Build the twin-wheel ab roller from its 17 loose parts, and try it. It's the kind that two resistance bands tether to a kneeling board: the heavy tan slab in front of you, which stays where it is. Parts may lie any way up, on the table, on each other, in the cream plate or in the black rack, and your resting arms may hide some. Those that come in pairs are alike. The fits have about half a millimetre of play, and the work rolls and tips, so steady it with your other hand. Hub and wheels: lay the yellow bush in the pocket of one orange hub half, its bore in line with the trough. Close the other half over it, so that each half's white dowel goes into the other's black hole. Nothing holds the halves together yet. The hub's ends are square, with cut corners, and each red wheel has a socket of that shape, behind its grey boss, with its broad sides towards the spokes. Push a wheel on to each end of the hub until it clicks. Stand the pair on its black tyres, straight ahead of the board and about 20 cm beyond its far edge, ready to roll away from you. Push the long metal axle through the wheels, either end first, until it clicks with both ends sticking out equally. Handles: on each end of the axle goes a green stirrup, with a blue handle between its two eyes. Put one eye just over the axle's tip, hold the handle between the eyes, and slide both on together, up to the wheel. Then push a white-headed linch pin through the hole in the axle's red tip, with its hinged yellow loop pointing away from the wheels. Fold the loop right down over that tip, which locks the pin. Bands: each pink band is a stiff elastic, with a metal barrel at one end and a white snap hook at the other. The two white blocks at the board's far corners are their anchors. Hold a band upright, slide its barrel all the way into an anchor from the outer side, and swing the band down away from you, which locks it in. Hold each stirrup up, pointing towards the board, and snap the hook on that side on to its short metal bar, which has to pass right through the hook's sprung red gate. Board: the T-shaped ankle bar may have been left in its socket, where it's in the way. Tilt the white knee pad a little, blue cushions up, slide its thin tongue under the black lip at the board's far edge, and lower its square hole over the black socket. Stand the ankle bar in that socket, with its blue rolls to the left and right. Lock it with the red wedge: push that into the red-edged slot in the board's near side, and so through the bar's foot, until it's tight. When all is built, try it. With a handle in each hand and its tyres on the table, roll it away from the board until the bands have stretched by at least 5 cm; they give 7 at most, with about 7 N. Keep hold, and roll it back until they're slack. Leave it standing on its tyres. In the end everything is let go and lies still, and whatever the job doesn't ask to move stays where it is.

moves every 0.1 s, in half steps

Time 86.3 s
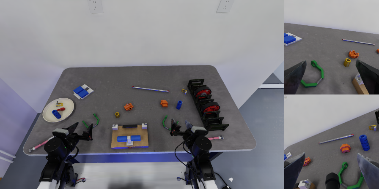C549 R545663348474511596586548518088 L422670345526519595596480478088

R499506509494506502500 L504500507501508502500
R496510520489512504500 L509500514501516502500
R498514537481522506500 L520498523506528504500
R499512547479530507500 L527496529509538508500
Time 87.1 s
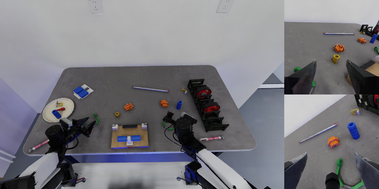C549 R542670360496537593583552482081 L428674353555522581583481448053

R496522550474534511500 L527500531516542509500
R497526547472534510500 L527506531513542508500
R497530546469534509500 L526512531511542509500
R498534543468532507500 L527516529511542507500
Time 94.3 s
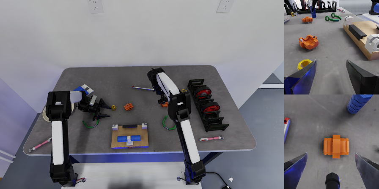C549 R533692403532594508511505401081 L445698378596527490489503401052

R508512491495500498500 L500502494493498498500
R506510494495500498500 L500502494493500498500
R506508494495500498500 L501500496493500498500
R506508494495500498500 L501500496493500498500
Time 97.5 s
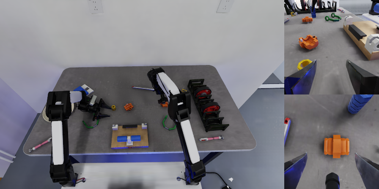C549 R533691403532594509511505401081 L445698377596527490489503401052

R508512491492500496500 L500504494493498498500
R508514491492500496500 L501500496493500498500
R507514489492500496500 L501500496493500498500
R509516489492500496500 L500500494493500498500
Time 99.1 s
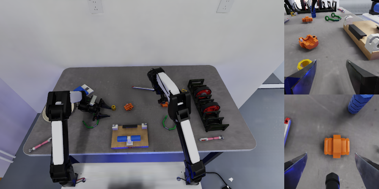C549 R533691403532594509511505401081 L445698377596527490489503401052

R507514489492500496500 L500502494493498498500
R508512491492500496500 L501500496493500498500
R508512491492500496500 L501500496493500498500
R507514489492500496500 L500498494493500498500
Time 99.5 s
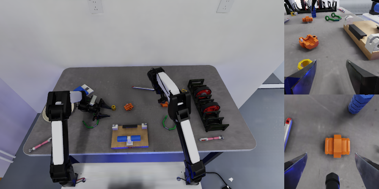C549 R532691404532594509511506401081 L445698378596528490489503401052

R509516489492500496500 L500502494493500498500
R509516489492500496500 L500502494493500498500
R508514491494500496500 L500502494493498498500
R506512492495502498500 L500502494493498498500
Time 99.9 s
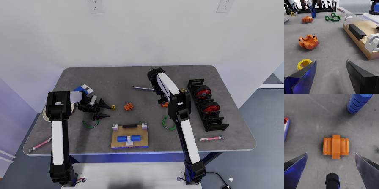C549 R533692403532594508511505401081 L445698377596527490489503401052

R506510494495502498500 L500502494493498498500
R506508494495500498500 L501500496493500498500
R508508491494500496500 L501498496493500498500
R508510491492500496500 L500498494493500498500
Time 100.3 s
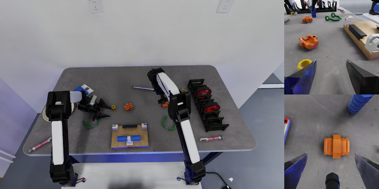C549 R533691403532594509511505401081 L445698378596528490489503401052

R508510491492500496500 L500502494493500498500
R507512489492500496500 L500502494493500498500
R508516487492500496500 L500502494493498498500
R509518489492500496500 L500504494493498498500
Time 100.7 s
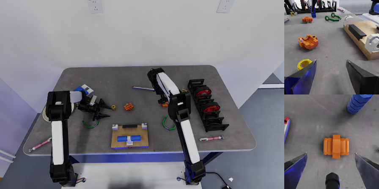C549 R533692403532594508511505401081 L445698377596527490489503401052

R508512491492500496500 L500502494493498498500
R506508494495500498500 L501500496493500498500
R508512491492500496500 L501498496493500498500
R507514489492500496500 L501498496493500498500
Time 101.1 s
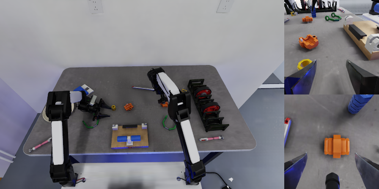C549 R532691403532594509511506401081 L445698378596528490489502401052

R507514489492502496500 L500502494493500498500
R507516489492502496500 L500502494493500498500
R507514489492500496500 L500502494493498498500
R509516489492500496500 L500504494493498498500
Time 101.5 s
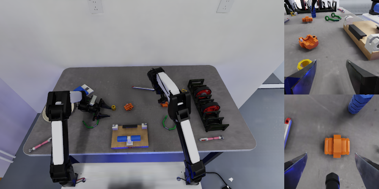C549 R533691403532594509511505401081 L445698377596528490489503401052

R509516489492500496500 L500502494493500498500
R508512491492500496500 L501500496493500498500
R506510494495500498500 L500500494493500498500
R508512491492500496500 L500502494493498498500
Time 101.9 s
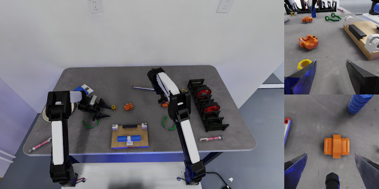C549 R533691403532594509511505401081 L445698377596528490489503401052

R508514491492500496500 L500502494493498498500
R508512491492500496500 L500502494493500498500
R509516489492500496500 L501500496493500498500
R509516489492502496500 L501500496493500498500
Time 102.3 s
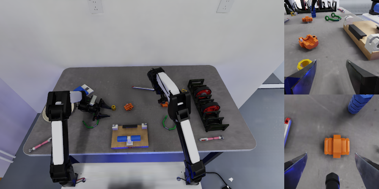C549 R533691403532594508511505401081 L445698378596528490489503401052

R507514489492502496500 L500502494493498498500
R508512491494500496500 L500502494493498498500
R509514489492500496500 L500502494493500498500
R508514491492500496500 L501498496493500498500
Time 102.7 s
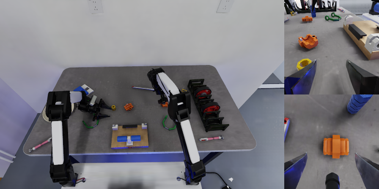C549 R533692403532594508511505401081 L445698377596528490489502401052

R506510494495500498500 L501500496493500498500
R508512491492500496500 L500502494493500498500
R507514489492500496500 L500502494493498498500
R507514489492500496500 L500502494493498498500
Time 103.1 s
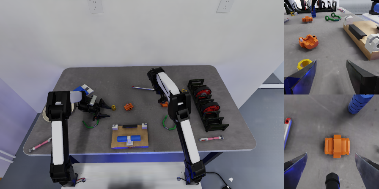C549 R532691403532594509511505401081 L445698377596528490489502401052

R509516489492500496500 L500502494493500498500
R508512491492500496500 L501500496493500498500
R508512491494500496500 L500500494493500498500
R508512491494502496500 L500502494493498498500
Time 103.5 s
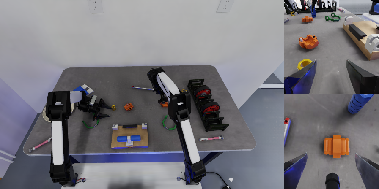C549 R533691403532594508511505401081 L445698378596528490489503401052

R508514491492500496500 L500502494493498498500
R508510491494500496500 L500502494493500498500
R509514489492500496500 L501500496495500498500
R507514489492500496500 L501498496495500498500
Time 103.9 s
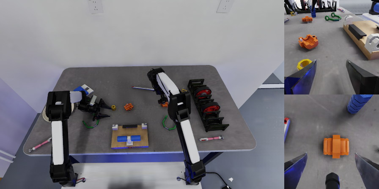C549 R533692403532594508511505401081 L445698377596528490489503401052

R508510491495500498500 L500500494493498498500
R508510491495500498500 L500502494493498498500
R506510494495500498500 L501502496493498498500
R506508494495500498500 L501498496493500498500
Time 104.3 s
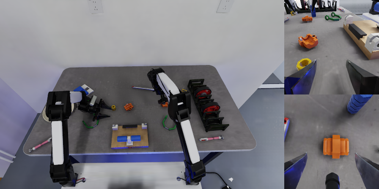C549 R533692403532594508511505401081 L445699377596528490489503401052

R506510494494500496500 L501498496493500498500
R506510492494502496500 L500498494493500498500
R508512491492502496500 L500500494493500498500
R509514489492500496500 L500502494493500498500
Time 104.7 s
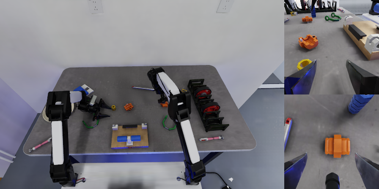C549 R532691403532594509511506401081 L445698377596528490489502401052

R509516489492500496500 L500502494493498498500
R507514489492500496500 L500502494493498498500
R506510492494500496500 L501502496493498498500
R508510491492500496500 L501500496495500498500
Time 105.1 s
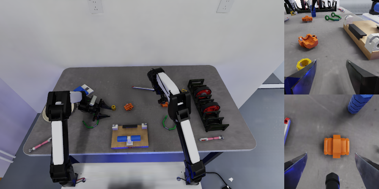C549 R533691403532594509511505401081 L445699377596528490489502401052

R508512491492500496500 L501498496495500498500
R507514489492500496500 L501498496493500498500
R509516489492500496500 L500500494493498498500
R507516489492500496500 L500502494493498498500
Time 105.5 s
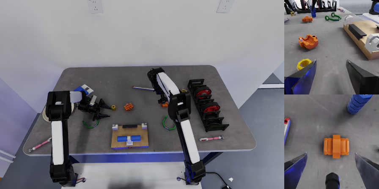C549 R533691403532594508511505401081 L445698377596528490489503401052

R508514491492500496500 L494490496493498498500
R508512491494500496500 L487476498493496498500
R508514491492500496500 L484464501494484496500
R508514491492500496500 L484460503495474498500
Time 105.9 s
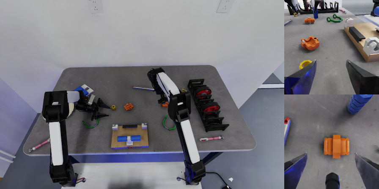C549 R532691403532594509511506401081 L443694377596528495494502400052

R508512491494500496500 L491464510494464496500
R509516489492500496500 L496470514494458494500
R508514491492500496500 L498480520496454493500
R506510494495500498500 L498482524497454492500
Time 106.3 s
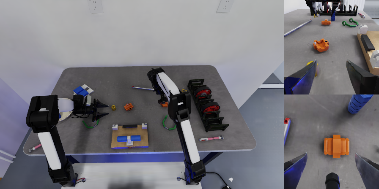C549 R533691403532594509511505401081 L443690378595528517517501402052

R508512491494502496500 L496490525496454495500
R507514489492502496500 L495494523497456497500
R508512491492500496500 L496502520497456497500
R507514489492500496500 L496508518499454496500
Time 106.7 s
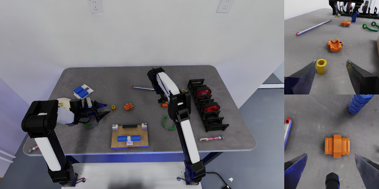C549 R532691403532594509511506401081 L443690381584528546548500412052

R509516489492500496500 L495512516499460496500
R509516489492500496500 L494512515501468497500
R508512491492500496500 L495516510499474498500
R506510494495500498500 L498514505499480498500
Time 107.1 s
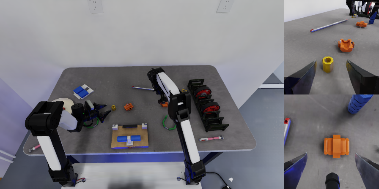C549 R533691403532594509511505401081 L443692384574527562564501423052

R508512491494500496500 L498514505499484498500
R508514491492500496500 L497518503497484499500
R508510491494500496500 L496518501497486499500
R508512491492500496500 L498512501497492499500
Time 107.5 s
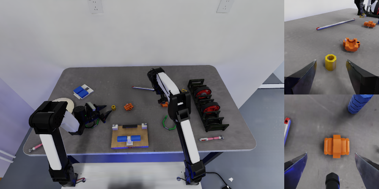C549 R532691403532594509511505401081 L442694385568527568571501429052

R508514491492500496500 L498506501
R508512491492500496500 L499506498
R509516489492500496500 L501508497
R509516489492502496500 L499506498
